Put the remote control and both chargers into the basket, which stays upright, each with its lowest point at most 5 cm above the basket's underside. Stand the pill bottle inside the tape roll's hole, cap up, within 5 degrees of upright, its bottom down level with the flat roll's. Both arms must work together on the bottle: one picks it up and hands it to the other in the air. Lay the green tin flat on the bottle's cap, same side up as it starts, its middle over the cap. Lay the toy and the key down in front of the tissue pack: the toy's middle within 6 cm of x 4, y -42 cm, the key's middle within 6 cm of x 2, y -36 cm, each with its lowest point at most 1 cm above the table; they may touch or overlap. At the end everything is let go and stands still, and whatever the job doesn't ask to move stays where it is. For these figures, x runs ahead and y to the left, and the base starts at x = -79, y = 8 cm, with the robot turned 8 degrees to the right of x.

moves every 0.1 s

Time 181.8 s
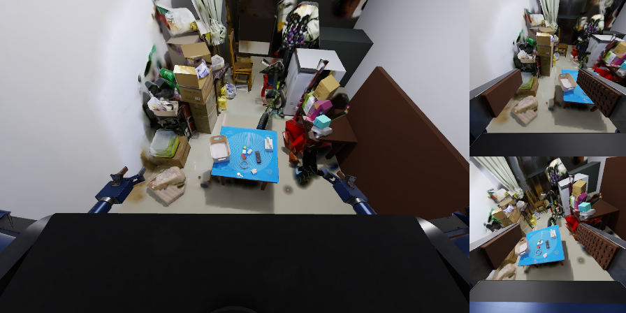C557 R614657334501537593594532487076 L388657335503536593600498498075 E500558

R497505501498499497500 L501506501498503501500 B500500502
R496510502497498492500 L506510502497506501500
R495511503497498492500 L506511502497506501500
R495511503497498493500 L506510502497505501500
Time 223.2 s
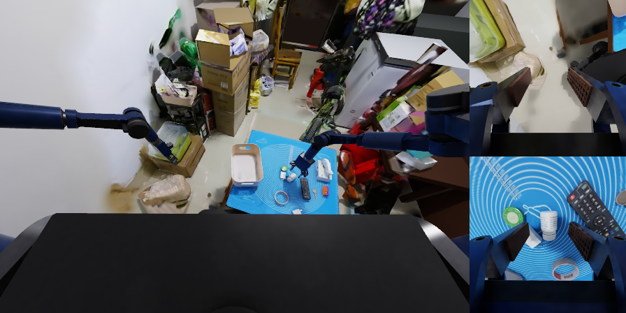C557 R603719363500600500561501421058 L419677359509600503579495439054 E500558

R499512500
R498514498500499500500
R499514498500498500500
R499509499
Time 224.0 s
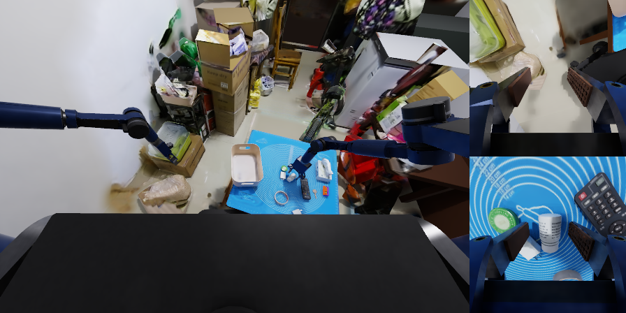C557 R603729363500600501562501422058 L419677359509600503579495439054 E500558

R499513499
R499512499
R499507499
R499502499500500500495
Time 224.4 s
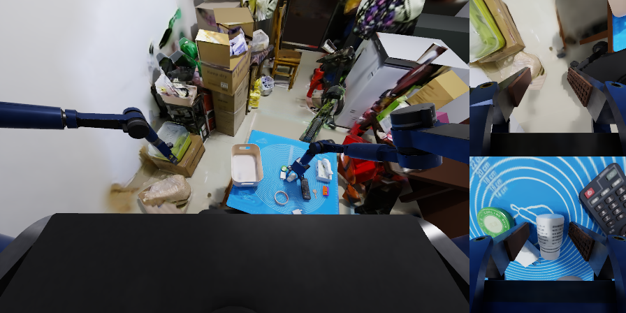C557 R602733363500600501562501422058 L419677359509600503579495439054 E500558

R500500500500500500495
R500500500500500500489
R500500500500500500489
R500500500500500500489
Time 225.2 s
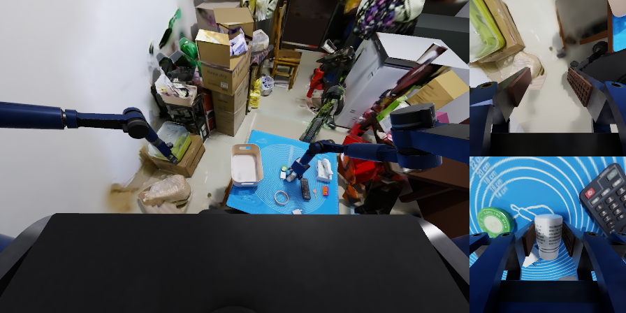C557 R602733363500600501562501422036 L419677359509600503579495439054 E500558

R500500500500500500495
R500500501500500500495
R500479501500500500495
R500458499500500500505
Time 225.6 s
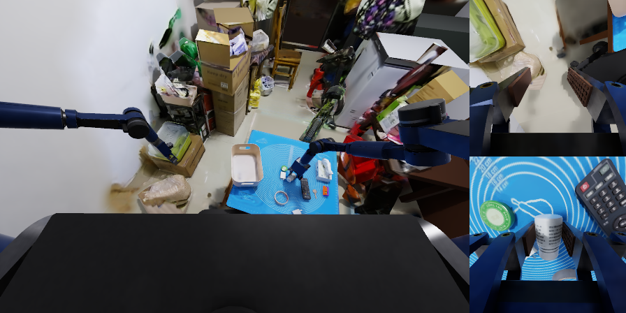C557 R601727362499600500562500422036 L419677359509600503579495439054 E500558

R503472503
R503493504
hold
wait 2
R492498501500500502500
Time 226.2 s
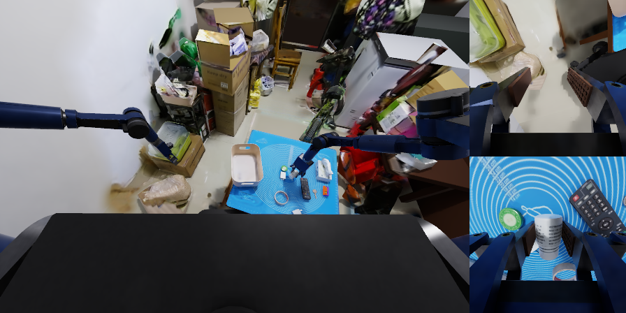C557 R602722363499600501562501421036 L419677359509600503579495439054 E500558

R468490505500503507500
R440479509500506512500
R416467513500508517500
R399454513499509521500
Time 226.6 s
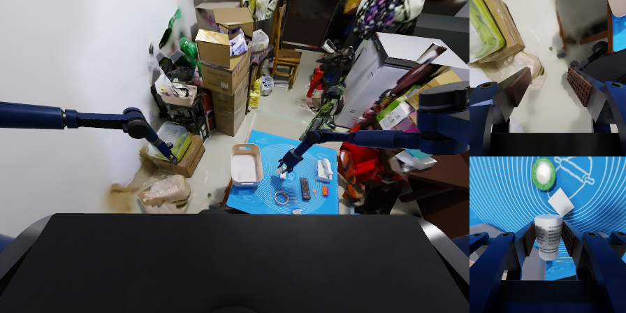C557 R573711367478598501552513416036 L419677359509600503579495439054 E500558

R391441512498509524500
R390431508496510525500
R396425503494509524500
R406423500493508522500
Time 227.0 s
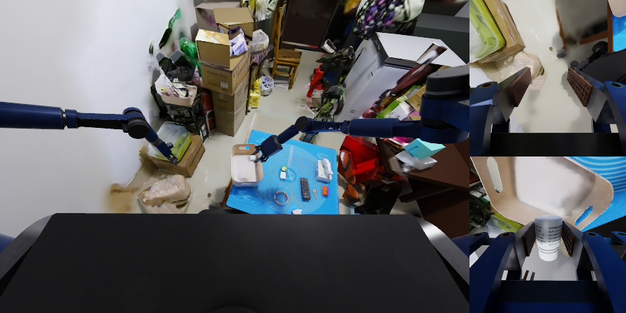C557 R527680369444583500532522408035 L419677359509600503579495439054 E500558

R420428497493507519500
R436437494493505516500
R455452494494504512500
R475472497497502507500
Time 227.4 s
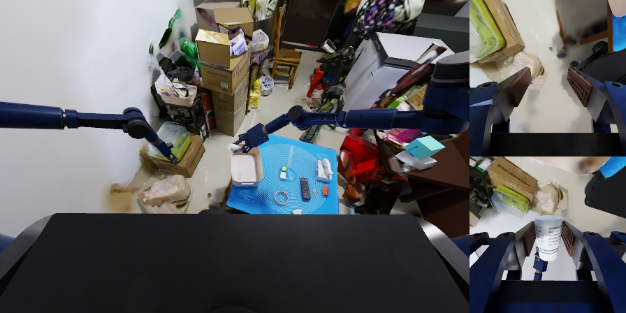C557 R502656367427569498520518404035 L419677359509600503579495439054 E500558

R492490499
R499499500
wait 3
B500495494
B499491489
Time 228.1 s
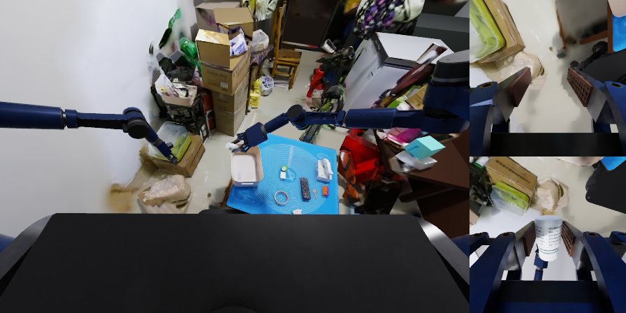C557 R501655367426568498520518404035 L420677359509600503579495439054 E500558

B499486484
B498482481
B498481480
B498481479
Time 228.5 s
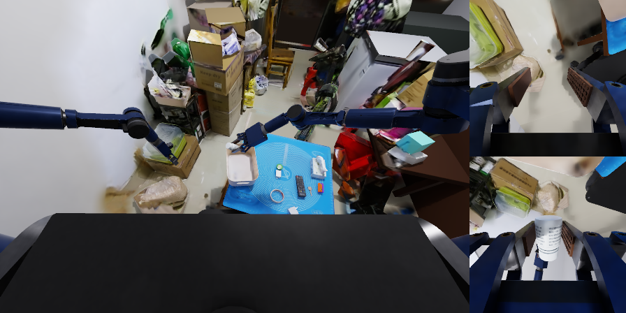C557 R497660365426568499518518403035 L416682359509600503578495438054 E500558

B499481479
B499481479
B499481479
B499481480
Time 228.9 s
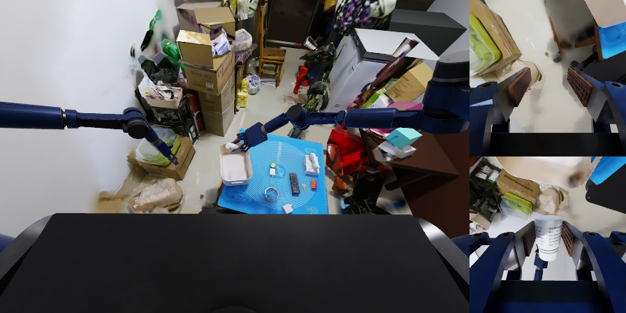C557 R498657365426568499518518403035 L417679360509600503577495437054 E500558

B499481480
B499481480
B499481479
B498481479
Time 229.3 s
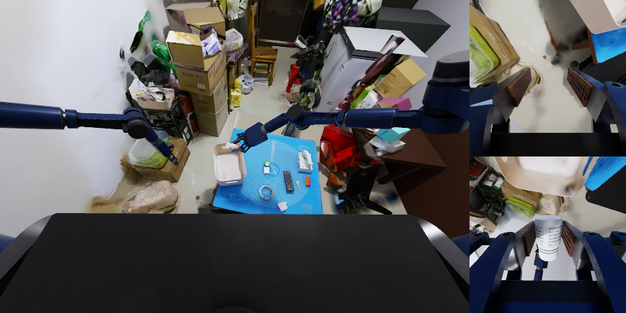C557 R499659364426568499518518403035 L418681358509600503578495438054 E500558

B498481479
B498481479
B498481480
B498481480
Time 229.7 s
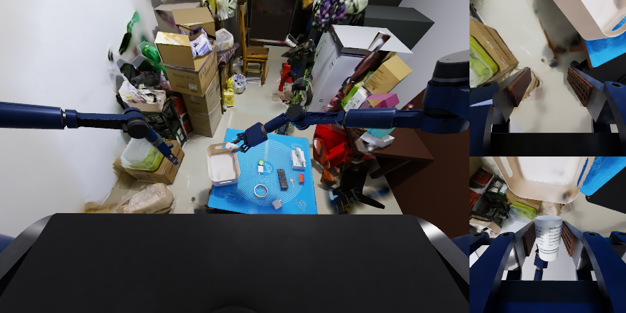C557 R499658363426568498519518404035 L418680356509600503579495438054 E500558

B498481480
B497481479
B497481479
B497481479
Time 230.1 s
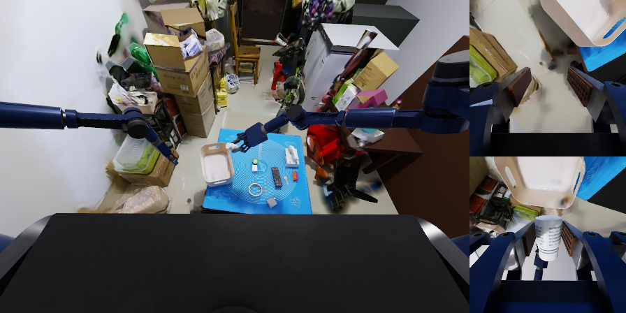C557 R501661361426568498519518404035 L420683354509600503578495438054 E500558

B497481479
B497481480
B497481480
B497481480
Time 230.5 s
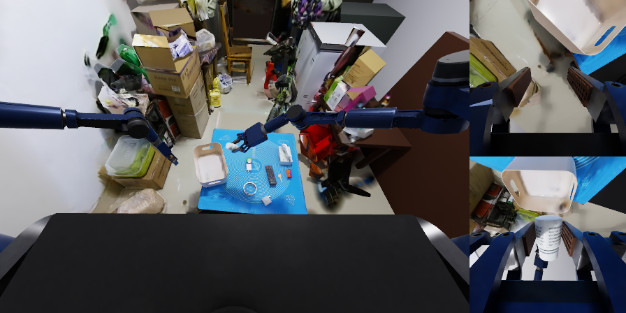C557 R501660368426568498519518404035 L420681361509600503579495438054 E500558

B498481479
B498481479
B498481479
B497481479
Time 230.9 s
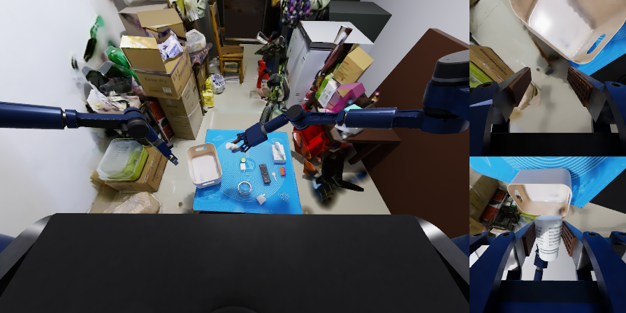C558 R498657359426568499519518403035 L417679353509600503578495438054 E500558

B497481480
B497480480
B497480480
B497480479
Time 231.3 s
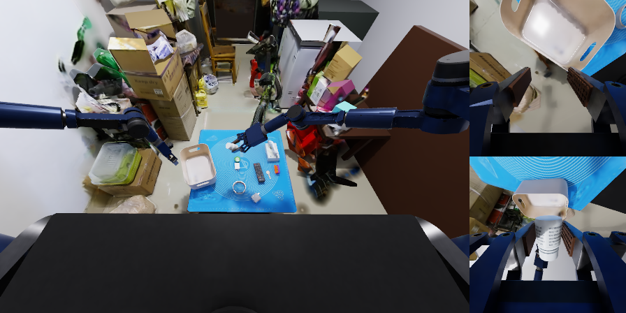C558 R499657364426568498520518404035 L418678357509600503579495438054 E500558

B497481479
B497481479
B499481479
B501481480
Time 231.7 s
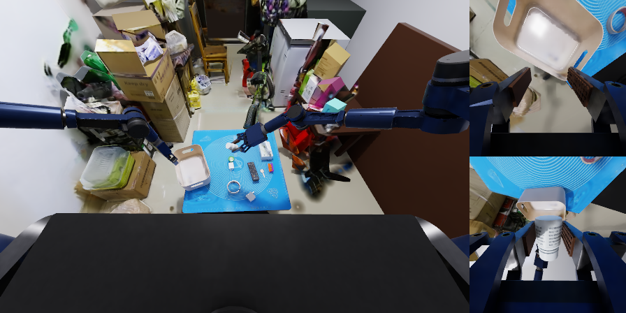C557 R501657363426568498519518404035 L420678356509600503579495438054 E500558

B503481480
B504481480
B504482479
B504482479
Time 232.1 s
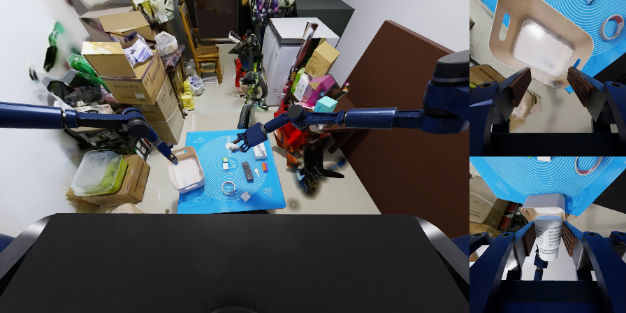C558 R494662360426568498520518404036 L413684352509600503579495439054 E500558

B505482479
B505482479
B505481480
B505481480
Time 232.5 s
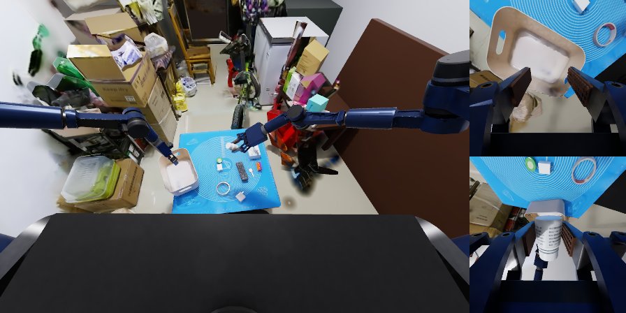C558 R499657361426568498519518403036 L418679354509600503578495438054 E500558

B505481480
B505481479
B505482479
B505482479
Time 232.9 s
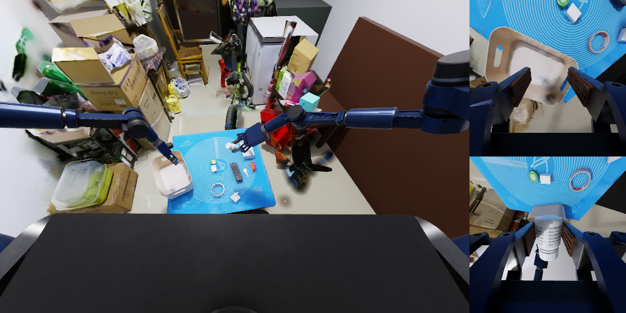C558 R500657361426568498519518403036 L419679355509600503578495438054 E500558

B505482479
B505482480
B505481480
B505481480
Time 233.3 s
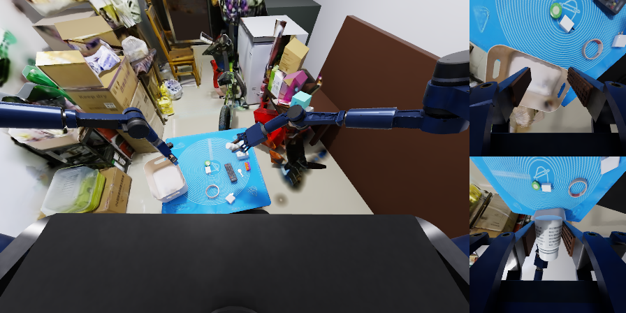C557 R498658363426568498519518404036 L417680357509600503578495438054 E500558

B505481479
B504481479
B504481479
B504481479
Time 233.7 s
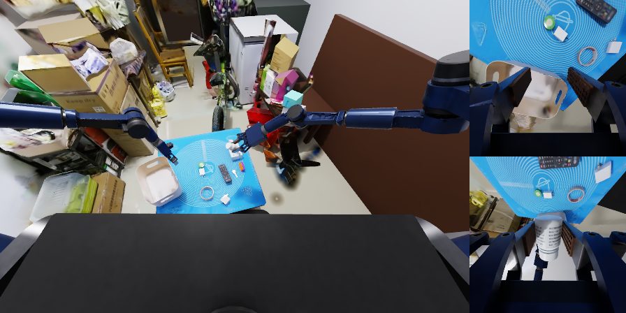C557 R500657364426568498519518404036 L419678358509600503578495438054 E500558

B504481480
B504481480
B504482480
B504482479
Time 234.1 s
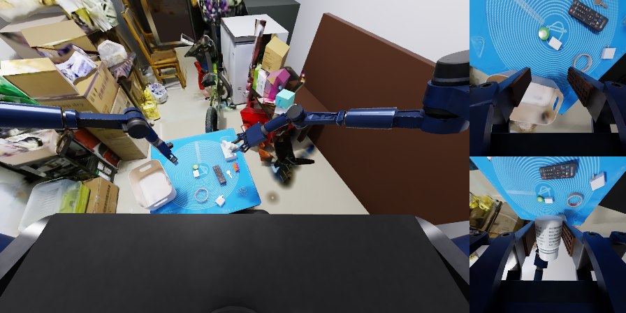C558 R498657362426568498519518403036 L417679356509600503578495438054 E500558

B504482479
B504481479
B504481479
B504481480
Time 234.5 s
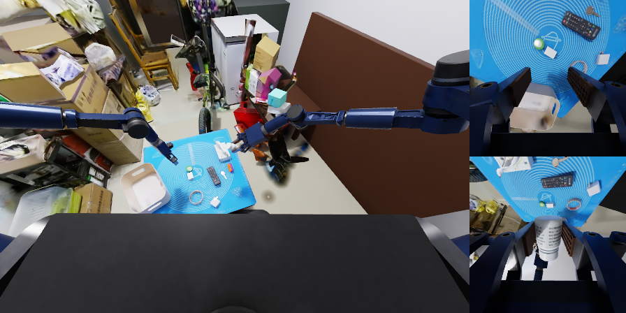C557 R500659366426568498519518404036 L419680359509600503578495438054 E500558

B504481480
B504481480
B504481480
B504481479
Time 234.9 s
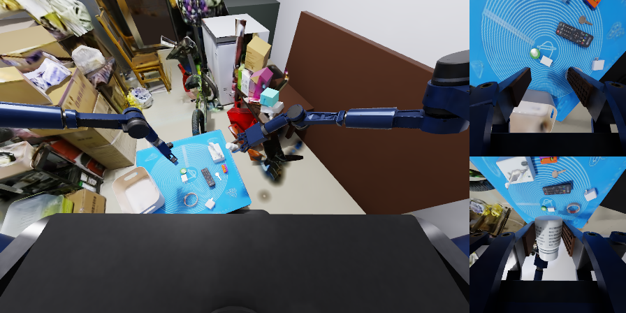C557 R498654363426568498519518404036 L417676356509600503578495438054 E500558

B504481479
B504481479
B503486485
B502491491
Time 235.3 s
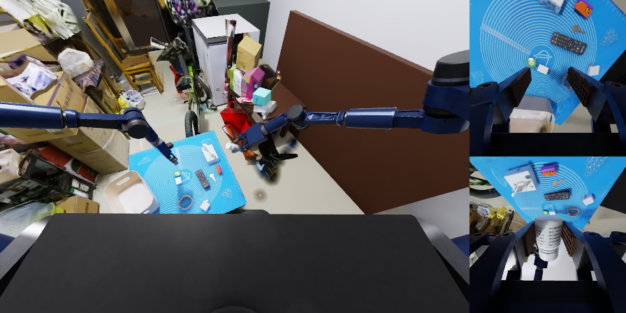C557 R494655365426568498520518404036 L413677358509600503579495439054 E500558

hold
hold
hold
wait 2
L521491507504505497500
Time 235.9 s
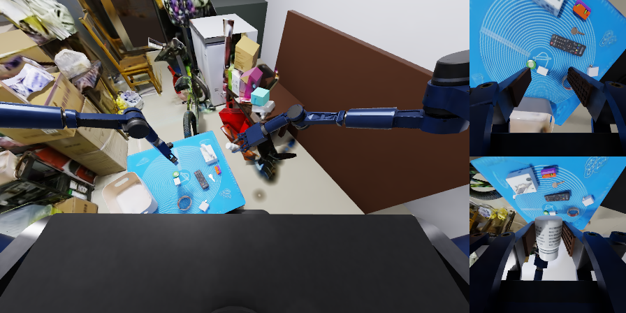C557 R493655365426568497520518404036 L413676358509599504578495438054 E500558

L575468521513516489500
L630438524521528481500
L652415509524535478500
L635415488522533480500
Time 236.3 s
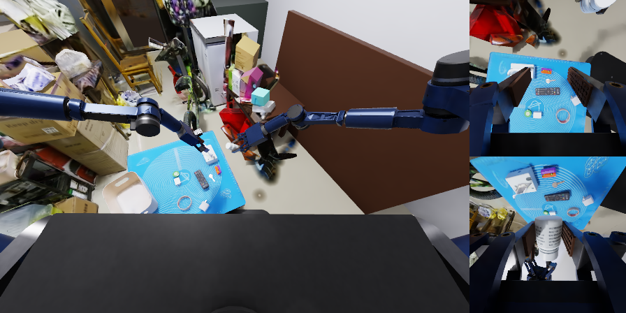C557 R493655365426568497520518404036 L466648364542588523545502411054 E500558

L586441482514521487500
L532477490505508495500
L505496498
hold
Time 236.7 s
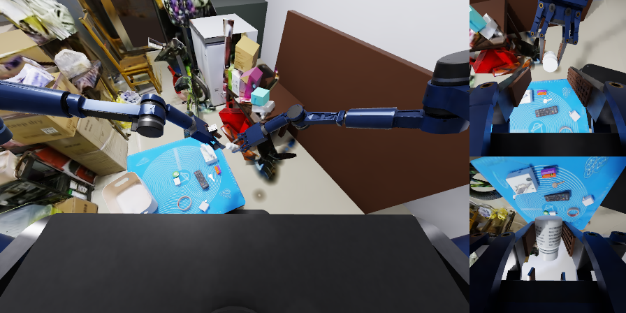C557 R493655365426568497520518404036 L482638360552582524533506406054 E500558

hold
hold
L504505501
L508509502
L510511501
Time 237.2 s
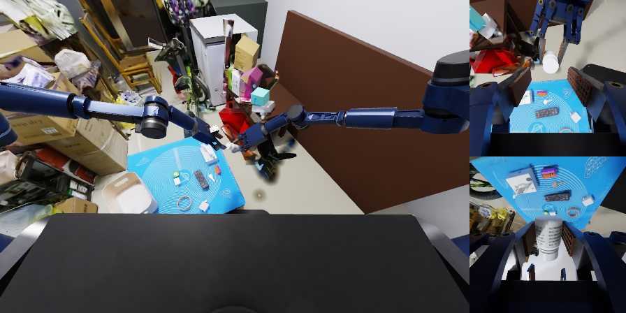C557 R493655365426568497520518404036 L484640361552582524533507406054 E500558

L510511501
L508509501
L507509502
L507511502
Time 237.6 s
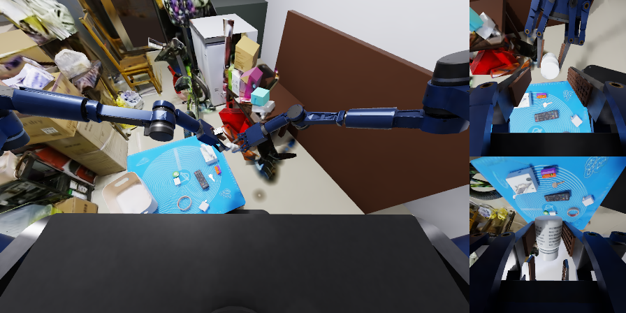C557 R493655365426568497520518404036 L487644362552582524533507406054 E500558

L507512502
L507512502
L507510502
L504505501499500500460
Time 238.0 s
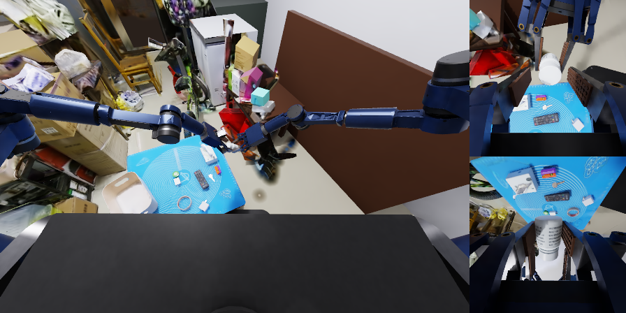C557 R493655365426568497520518404036 L490649363552582524533506406049 E500558

L501501500499500500460
L500500500500500500460
L500500500500500501470
L500500500500500500470
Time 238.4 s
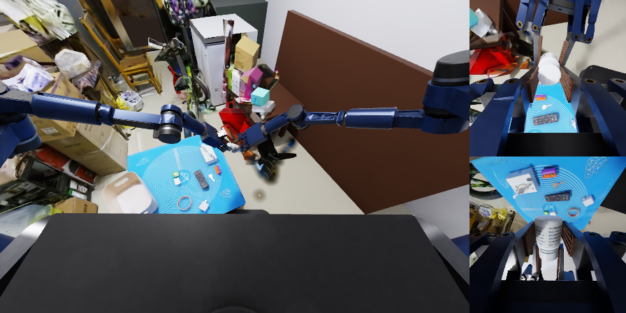C557 R493655365426568498520518404036 L490649363552582523533506406031 E500558

L500500500500500500470
R500500500500500500524
R500500500500501500524
R500500500500501500517
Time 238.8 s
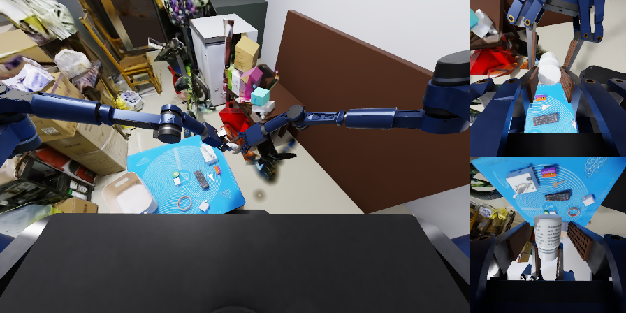C557 R493655365426568498520518404057 L490649363552582523533506406031 E500558

hold
hold
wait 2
R504496500
R509492500
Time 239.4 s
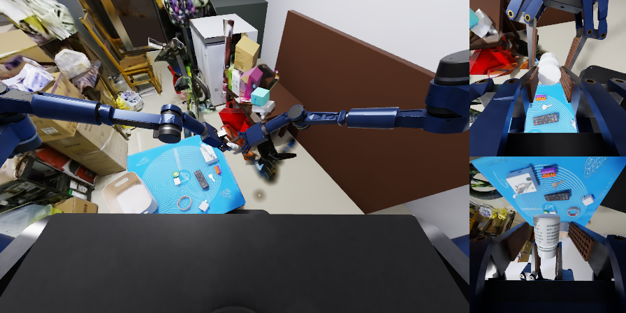C557 R494654364426568498520518404058 L490649363552582523533506406031 E500558

R510491501
R510491502
R511490501
R511490501
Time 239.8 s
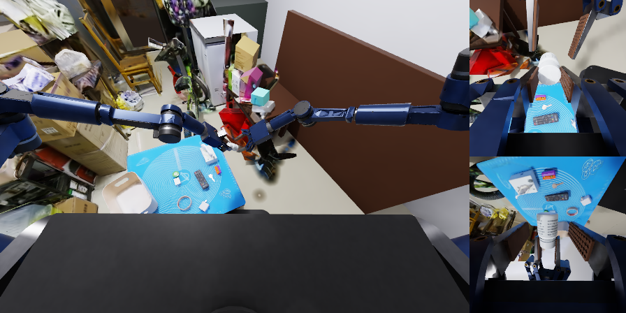C557 R498650365426568498520518404058 L490649363552582523533506406031 E500558

R510491501
R510491501
R506495501
R523486501500500491500 L484487489496496503490
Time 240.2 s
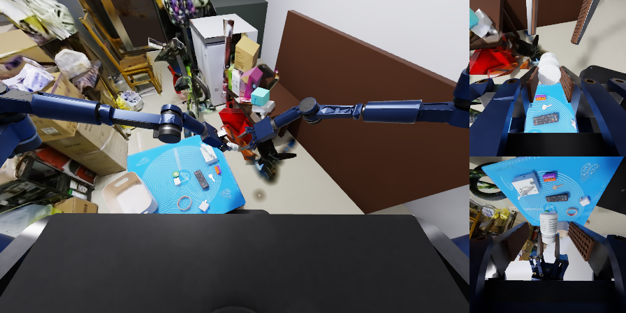C557 R503646364428570497520517403058 L489648362550583523534505406030 E500558

R542474500500500483500 L468474479493492507490
R548468504503499483500 L465468478492491508490
R548468504502499483500 L465467478492491508490
R547469504502500482500 L465467478492491508490
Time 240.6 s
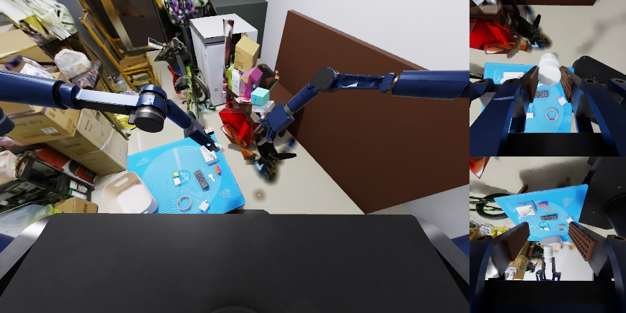C557 R524634364450587497525511404058 L473635351536592517547498412030 E500558

R547468504502500482500 L465468478491490509490
R526481503501500491500 L482481489496494505490
R504495503 L498494499
hold
